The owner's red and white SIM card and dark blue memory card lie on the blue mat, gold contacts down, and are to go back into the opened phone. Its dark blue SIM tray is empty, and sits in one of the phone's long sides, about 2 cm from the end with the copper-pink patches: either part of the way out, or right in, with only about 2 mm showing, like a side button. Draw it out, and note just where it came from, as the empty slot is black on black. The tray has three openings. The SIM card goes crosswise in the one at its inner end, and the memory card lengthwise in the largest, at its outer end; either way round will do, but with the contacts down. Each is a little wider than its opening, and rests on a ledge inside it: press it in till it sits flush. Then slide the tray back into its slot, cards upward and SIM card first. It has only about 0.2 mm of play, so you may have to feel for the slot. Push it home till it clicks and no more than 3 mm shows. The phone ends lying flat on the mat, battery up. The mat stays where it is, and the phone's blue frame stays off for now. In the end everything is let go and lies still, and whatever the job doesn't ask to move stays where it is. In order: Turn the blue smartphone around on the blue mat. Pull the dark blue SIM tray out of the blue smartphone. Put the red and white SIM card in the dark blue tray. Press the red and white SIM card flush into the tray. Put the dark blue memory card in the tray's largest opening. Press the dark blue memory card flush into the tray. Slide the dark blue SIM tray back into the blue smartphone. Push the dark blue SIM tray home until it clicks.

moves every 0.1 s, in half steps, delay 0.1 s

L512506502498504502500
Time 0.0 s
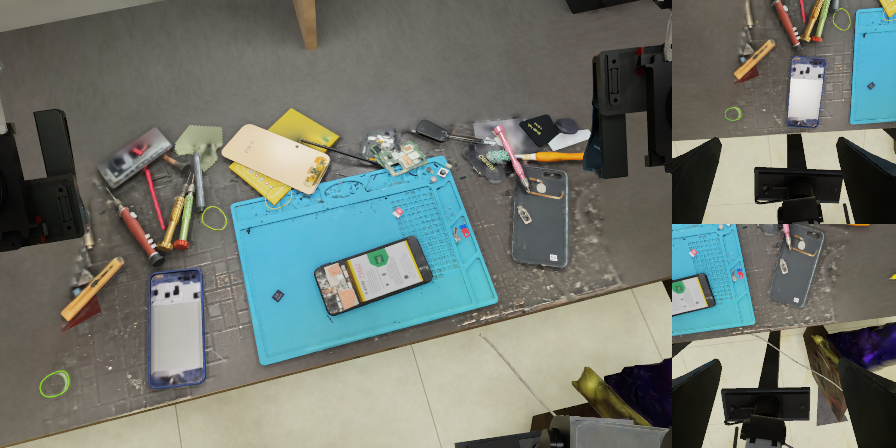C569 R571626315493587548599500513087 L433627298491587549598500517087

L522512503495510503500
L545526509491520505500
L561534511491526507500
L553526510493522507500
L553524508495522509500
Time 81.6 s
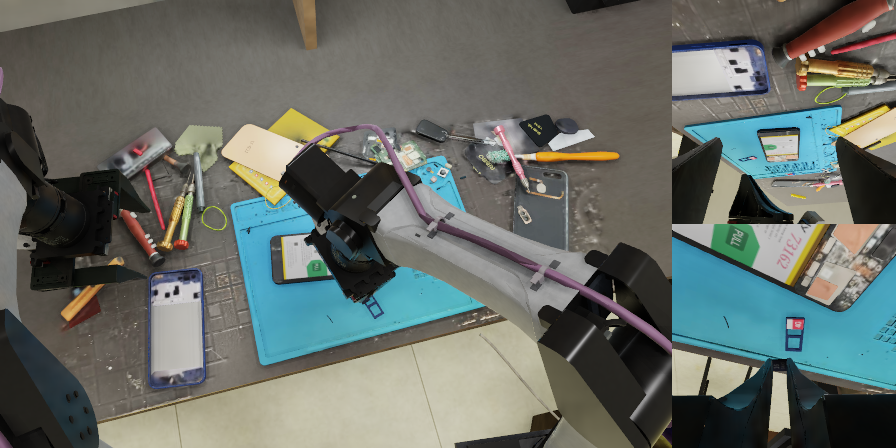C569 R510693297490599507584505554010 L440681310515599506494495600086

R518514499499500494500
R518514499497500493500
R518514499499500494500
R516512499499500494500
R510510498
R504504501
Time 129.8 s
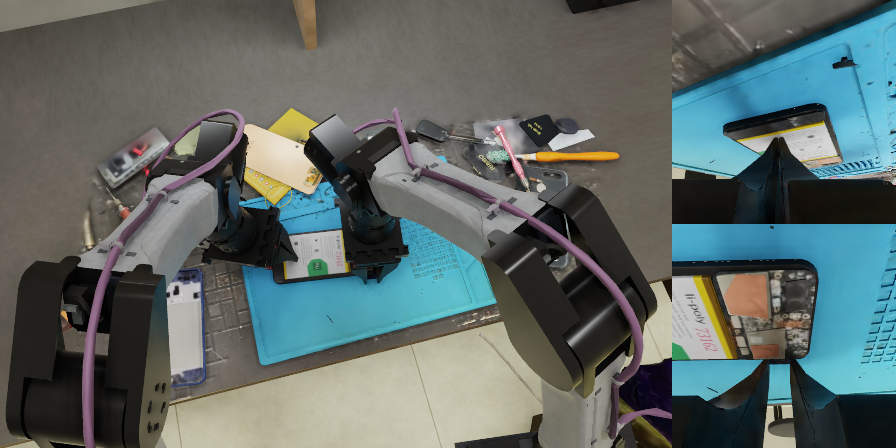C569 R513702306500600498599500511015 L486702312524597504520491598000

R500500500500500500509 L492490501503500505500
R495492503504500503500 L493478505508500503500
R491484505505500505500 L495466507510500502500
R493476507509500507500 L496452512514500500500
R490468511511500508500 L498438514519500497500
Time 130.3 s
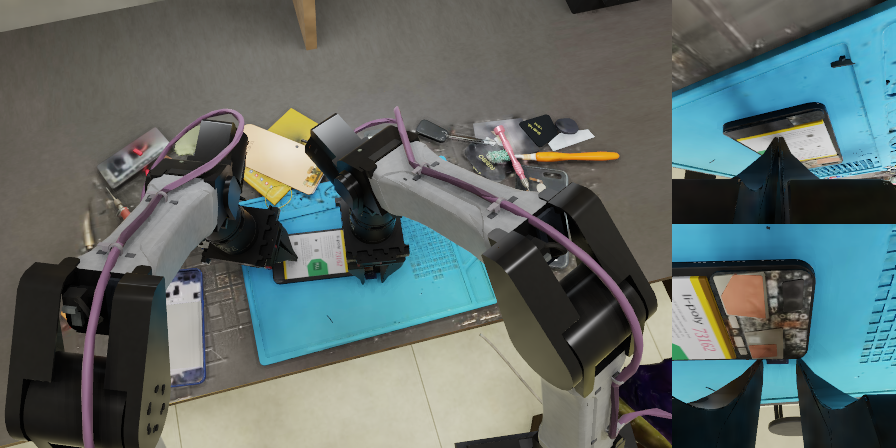C569 R514702306500600497599500511024 L486700313524597506520489597000

R491464509511492508500 L492434511517500497500
R491464507509486507500 L487436506510500498500
R491462507509474505505 L460442500506502499500
R489464506507464505505 L434442506510502500500
R492468501505464505500 L433442516514502498500
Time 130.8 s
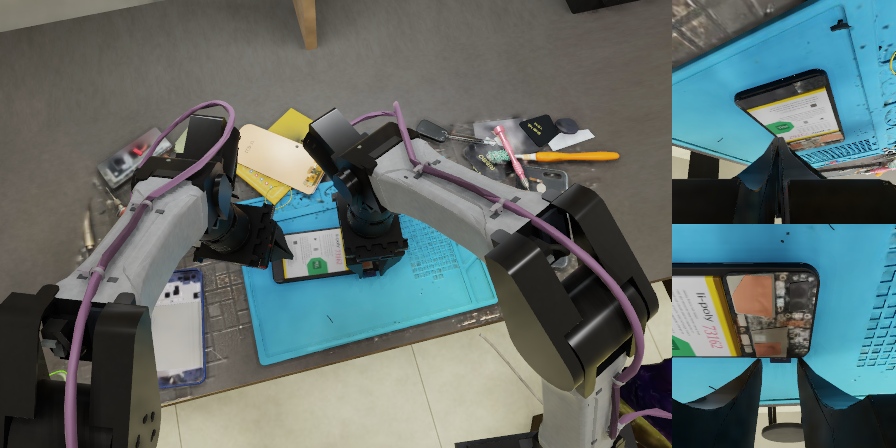C569 R513700310498600501598502518028 L481694311523597506520489597000

R493474493502462502512 L429440515516504499500
R496478487500460500512 L425442511514506498500
R494480489498460500506 L426444509514506498500
R494486487498458500511 L422444508517506497500
R492492485496454499511 L420442506517508497500
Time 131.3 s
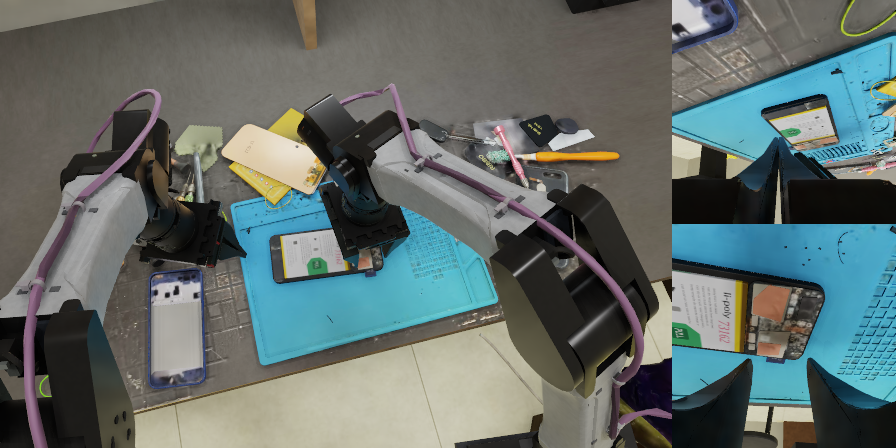C569 R512698313497600504594502535042 L468690310523597506518489598000

R493496479494456497507 L422444506514506498500
R491498478494454497512 L422444508516508500500
R489498478494454497512 L418446506516508500500
R491498478494456497506 L420452506514508500500
R491498480494454497511 L422458504512506500500
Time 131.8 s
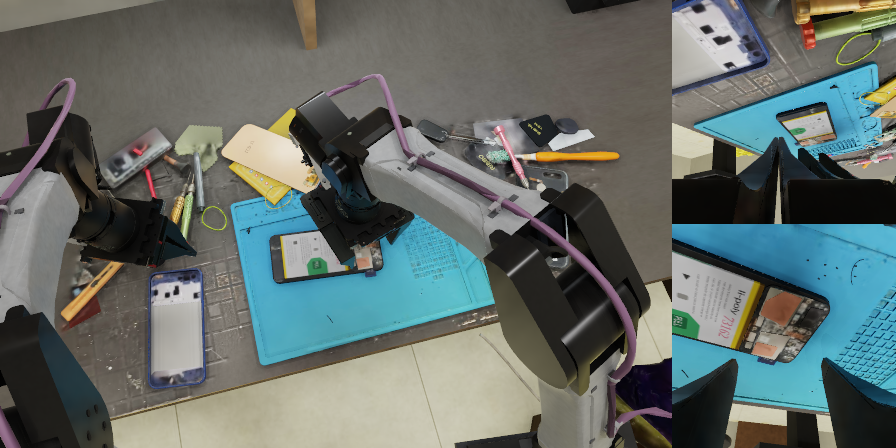C569 R512697314497600505584500555062 L452684309524597508518487598000

R491498480494456497511 L431464503510508500500
R491496478494458497507 L437470500508506499500
R492496476494466499500 L457474503508506499500
R492498476494462499511 L463476504508506499500
R491498478492458497511 L467476505508504499500
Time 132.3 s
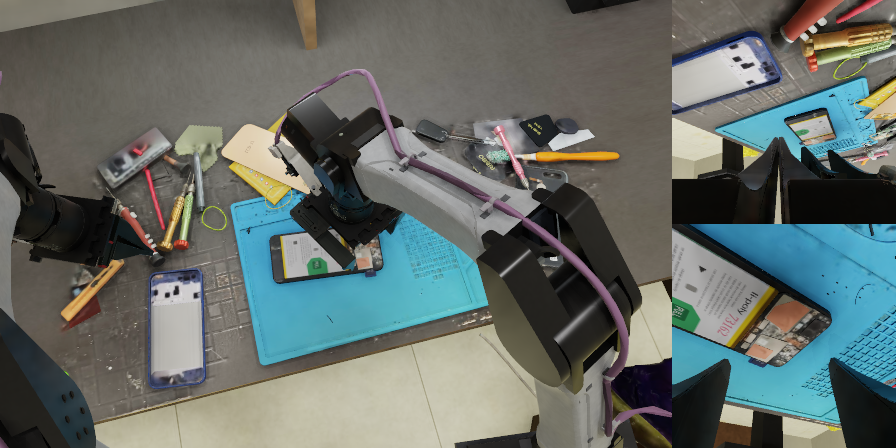C569 R512697315497600505570499572078 L441680307524597509520486597000

R489498478492460497506 L467478507508502499500
R489498480494454497500 L477480507508502499500
R489498480494448497500 L485480508506502499500
R489498480494442497500 L489482506506502499500
R489498480494440497500 L489482508506500499500
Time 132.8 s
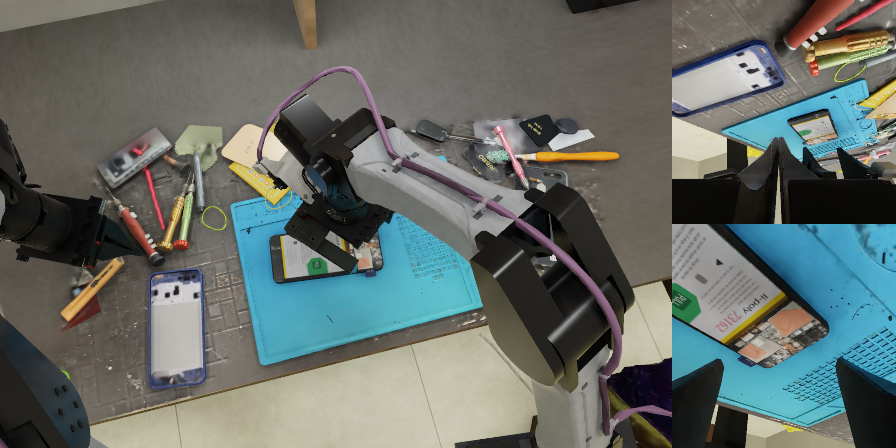C569 R512697317497600505553497585084 L438680307524596509521485597000

R491498480494438497500 L489482508506500499500
R491500482494436497500 L489482508506500499500
R491502482494436497500 L491486507506500499500
R491504480495436495500 L495492503
R491506478495438495500 L500496500
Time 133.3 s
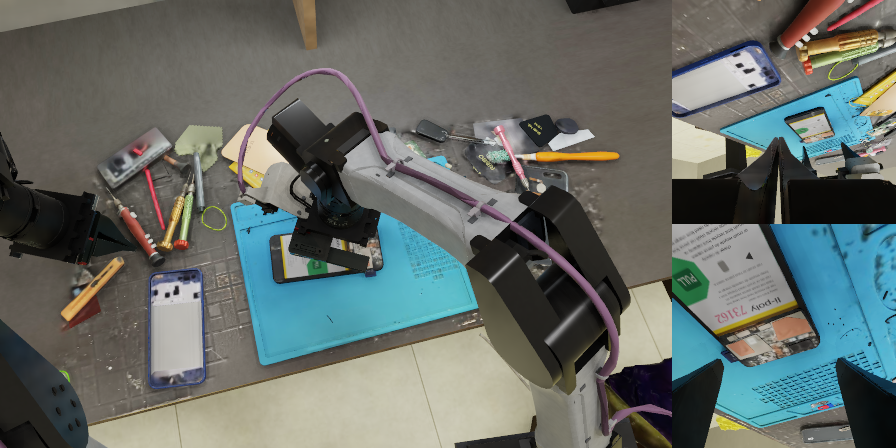C569 R512697318498600505522496597084 L437678308525596512521483596000

R492510476494440497500
R494514473492450497500
R499518465491460495500
R500516462490472496500
R500514462490480496500
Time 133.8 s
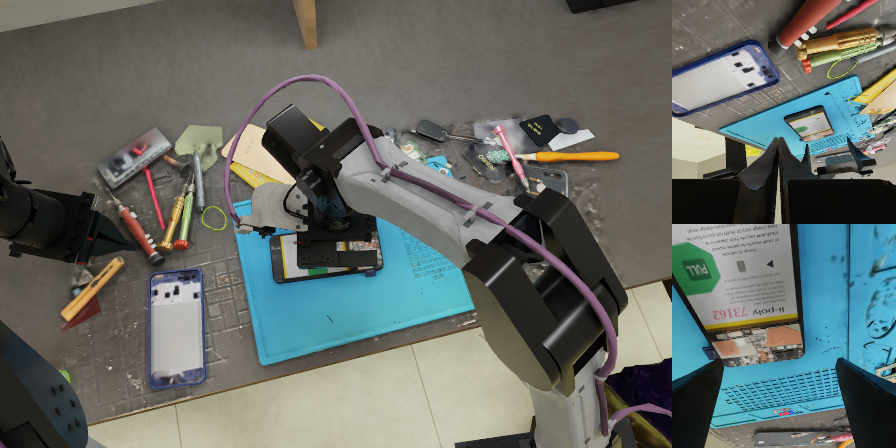C569 R511698320497600506496494600084 L437678308525596512521482596000

R500510462490486496500
R500508462490490498500
R500508462490490498500
R500508462490492498500
R499502469492492499500
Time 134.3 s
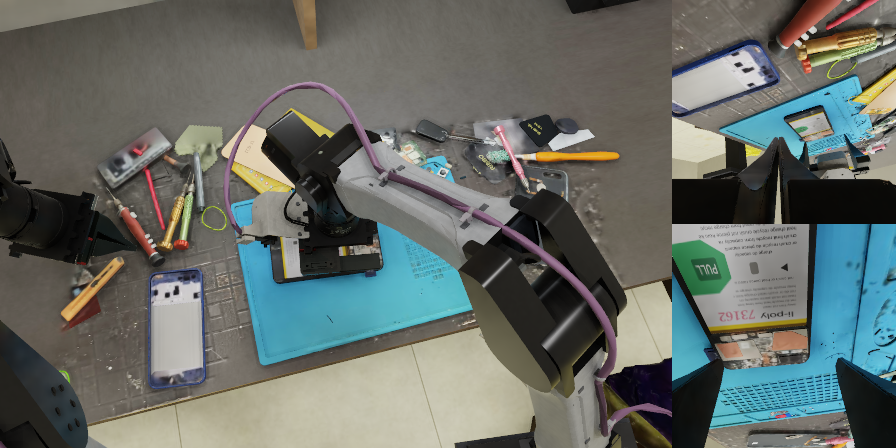C569 R512700318499600504490496599084 L437678308525596512521482596000

R497496481494496501500
R498494490
R499494494
R499494496
R498494498
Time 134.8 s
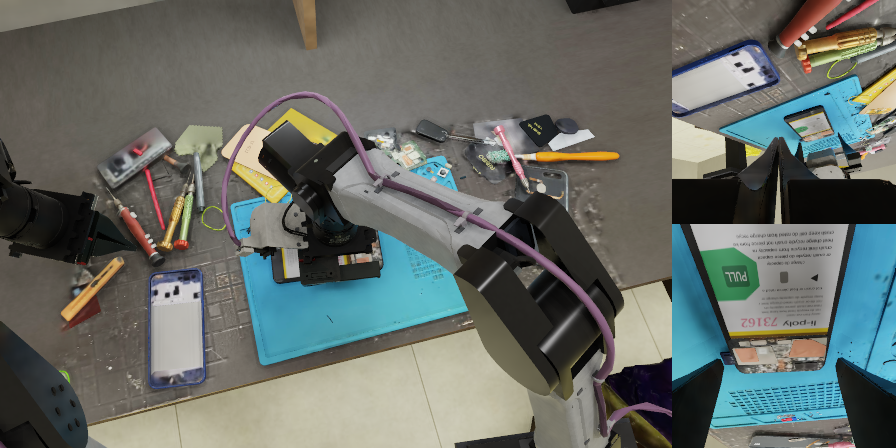C569 R511700316499600502488498599084 L437678308525596512521482596000

R498492500
R500492502
R500494502
hold
hold
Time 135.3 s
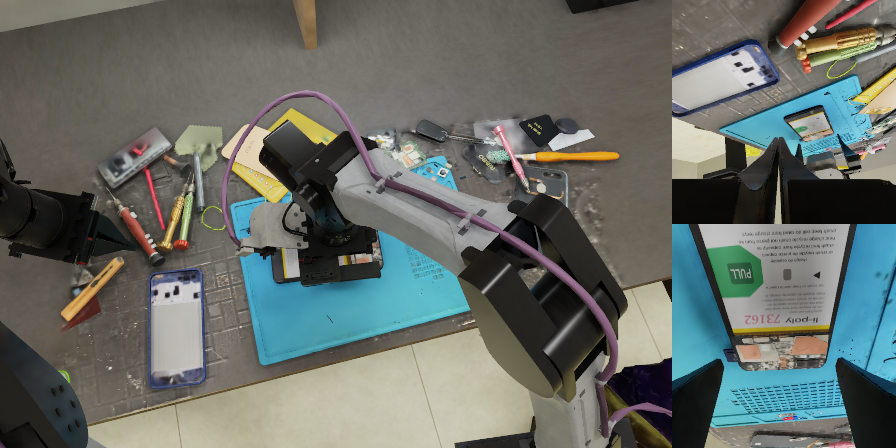C569 R511699316498600502488498599084 L437678308525596512521482596000

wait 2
R502506500
R502510498498500498500
R505514497
R503518496497500495500
R505522495495500495500
R505526493493500495500
R505526495493500495500
R505526495493500495500
R505526497495500495500
R505526497495500495500
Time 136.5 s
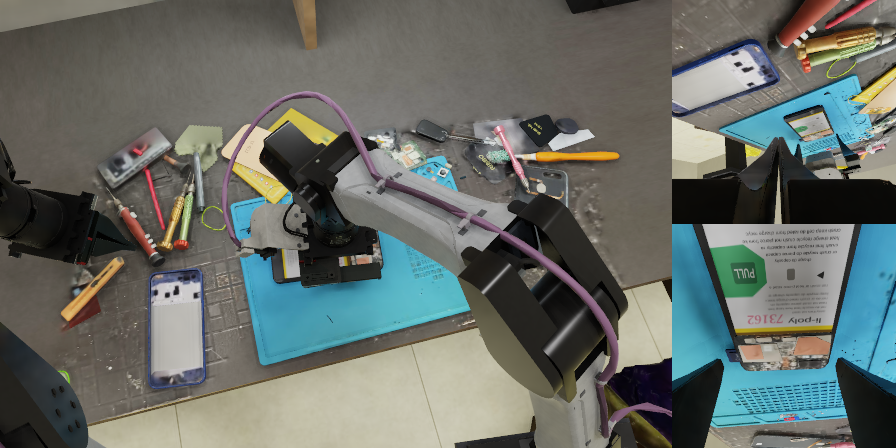C569 R511700316498600501488499599084 L437677308525596512521482596000

R505526497495500493500
R505526495495500493500
R505524497495500495500
R502514500
R500504500
hold
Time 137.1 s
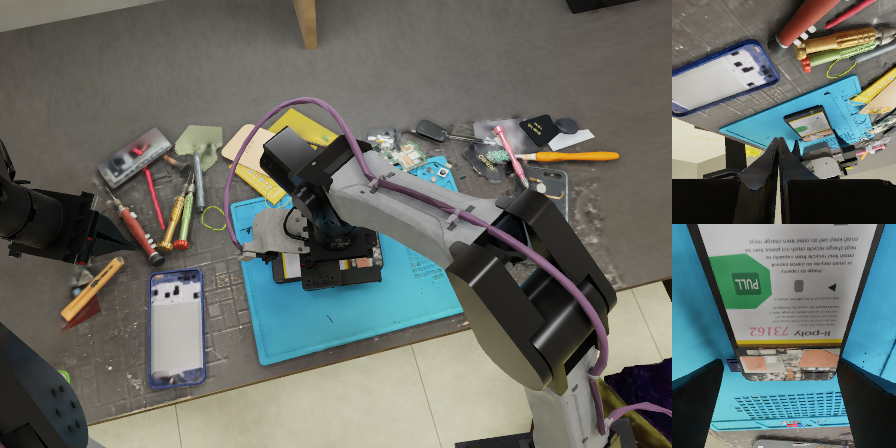C569 R512702315501600499488502599084 L437677308525596512521482596000

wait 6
R500502502500500500492
R500502502500500500492
R500502500500500500484
R499502496500502502485
R499500496498502502490
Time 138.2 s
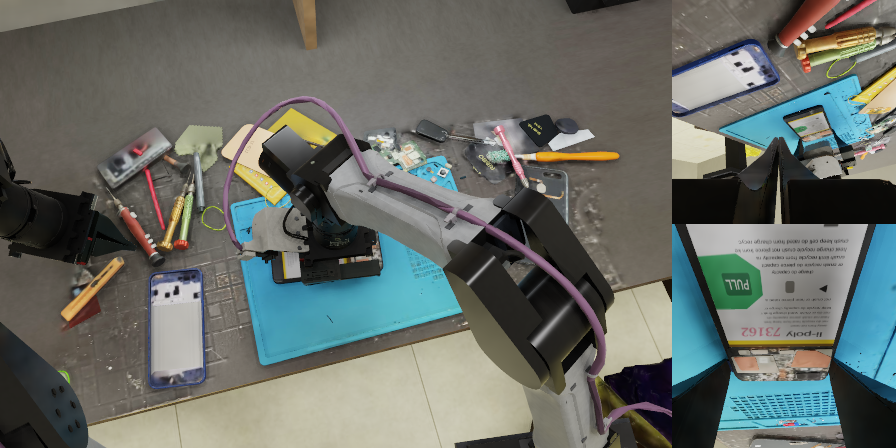C569 R512703316502600499488501599072 L437677308525596512521482596000

R501500494498502500491
R499502496498502502492
R499502496498502502492
R501500496498502502514
R501502496498502502508
R501502496500500500505
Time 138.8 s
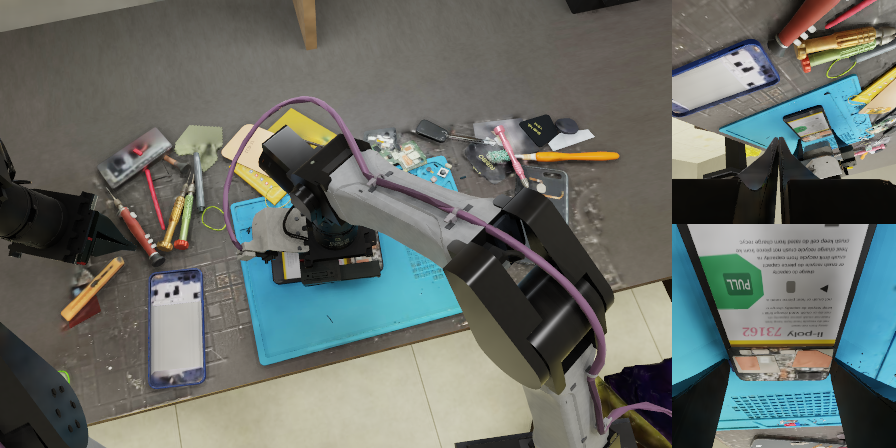C569 R512702315502600498488502599078 L437677308525596512521482596000

hold
hold
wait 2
R500494502502500500507
R499488504506500503507
R496476510509498505505
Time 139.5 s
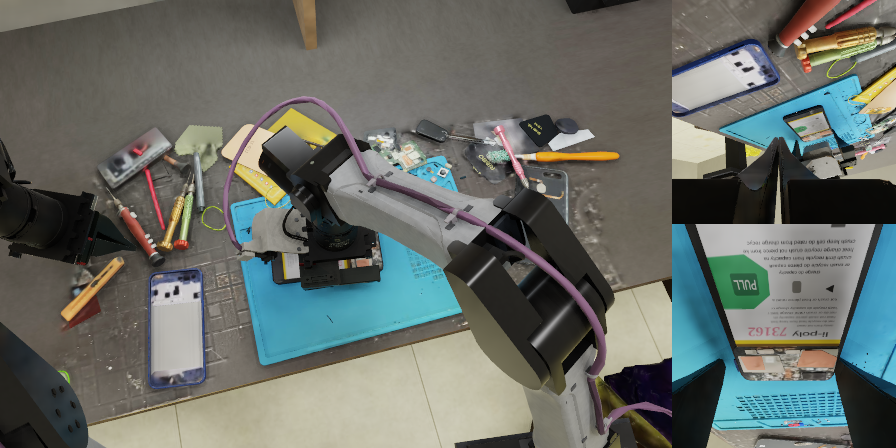C569 R512702314501600497489503599085 L437678308525596512521482596000

R496466516513498506500
R493452519515498508500
R491440521519498511500
R490430523522498512500
R490424523524498512500
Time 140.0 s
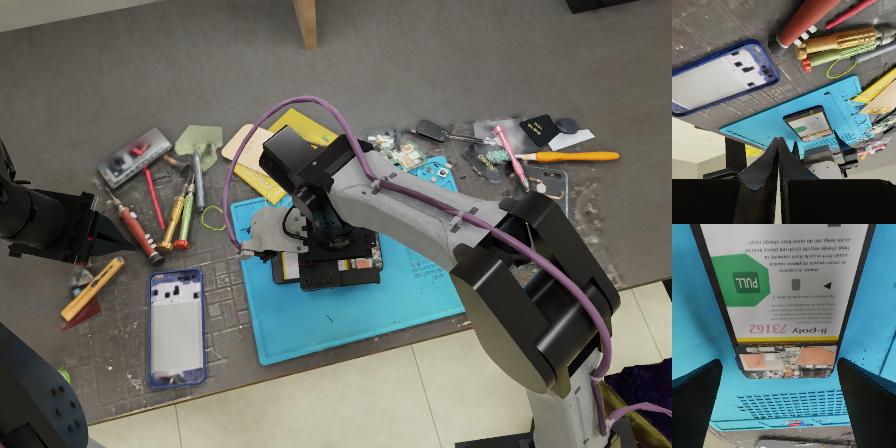C569 R511700315498600500489499599086 L437678308525596512521482596000

R495438519519498507500
R500454514516498504500
R502464514514498502500
R502464512514498502500
R502462514514498502500
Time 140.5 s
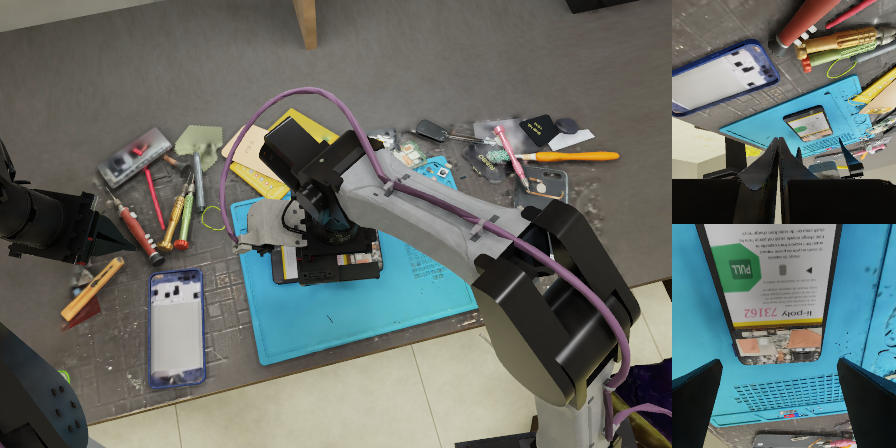C569 R510697316495600503489496599086 L437678308525596512521482596000

R502462514514498502500
R502466512512498502500
R502480510508498499500
R501492504
R500500502
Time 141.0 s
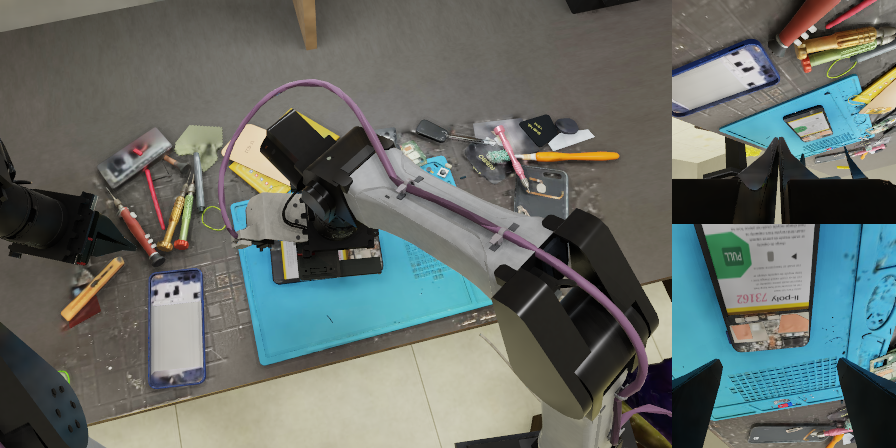C569 R510692317493599508489491599086 L437678308525596512521482596000

hold
hold
hold
hold
hold
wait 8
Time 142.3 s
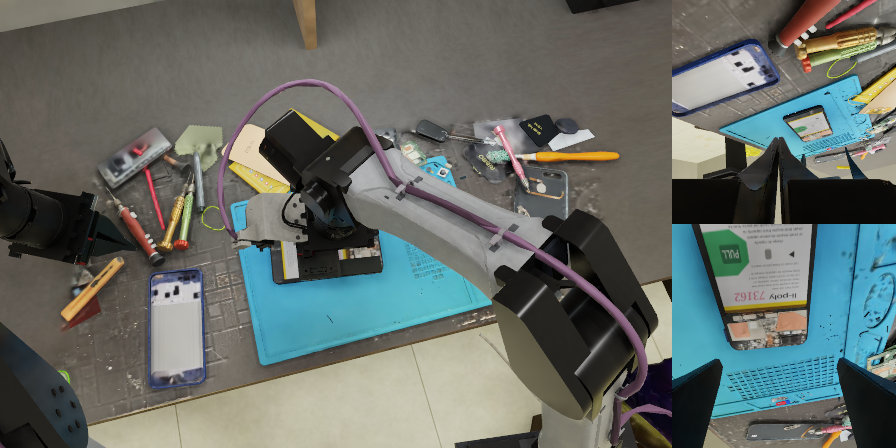C569 R510692317493599509489490599086 L437678308525596512521482596000

done
